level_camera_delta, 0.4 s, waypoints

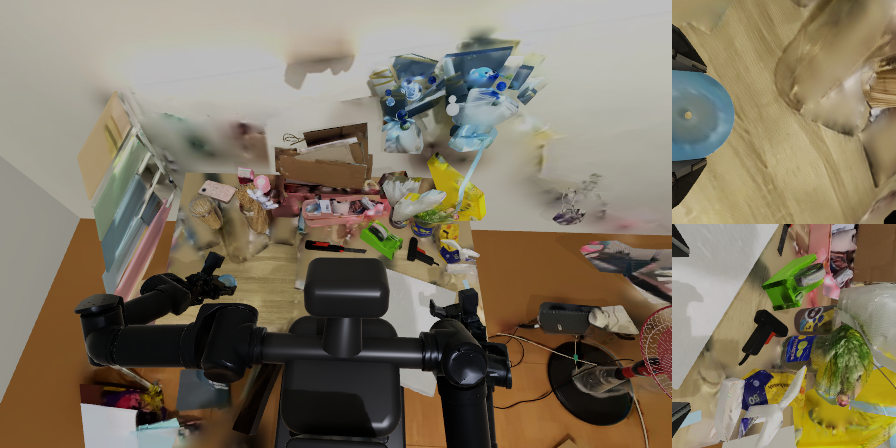R 345 1177 368, -17 57 80, 98 0 21, 107. L -426 1279 449, 23 88 41, 87 0 -49, 72. Camera 1318, -1 88 48, 100 2 0

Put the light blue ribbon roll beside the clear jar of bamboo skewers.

L615496582500509500460
